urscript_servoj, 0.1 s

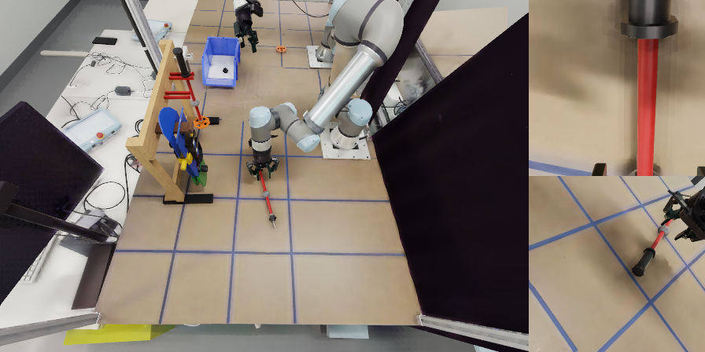R joints 101 -73 90 -103 -36 219, 516 76 306, -18 79 -59, 58 57 58, 87. L joints -52 -103 -121 -37 107 116, 434 644 74, -7 30 -95, -97 -23 0, 51. Camera 453 1085 914, -2 -47 -88, -100 -1 3
servoj([1.7559, -1.2803, 1.5729, -1.7936, -0.6301, 3.8276]) # right
rq_move(2) # right
servoj([-0.9109, -1.7964, -2.1197, -0.6517, 1.8627, 2.0213]) # left
rq_move(106) # left

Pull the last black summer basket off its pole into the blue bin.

rq_move(0) # right
servoj([-0.8960, -1.8432, -2.1270, -0.6029, 1.8574, 2.0296]) # left
rq_move(126) # left
